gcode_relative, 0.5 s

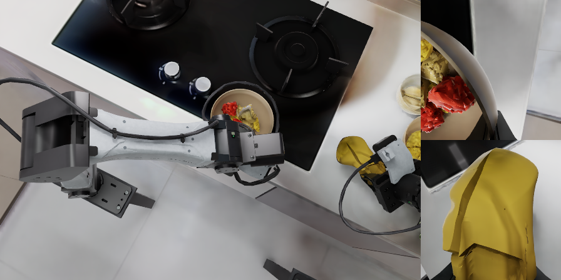R 295 -258 90, 26 42 -87, 86 -52 1, 35. L 223 50 63, 34 7 -94, -94 0 -34, 5. Camera 44 10 813, 22 11 -97, 44 -90 0

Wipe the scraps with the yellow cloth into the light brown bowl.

T1 G91 G1 X-3.4 Y-4.6 Z-32.7 A0.0 B0.1 C0.0 S30.7
T2 G91 G1 X14.4 Y-0.4 Z-11.2 A0.0 B0.2 C-0.3 S1.2
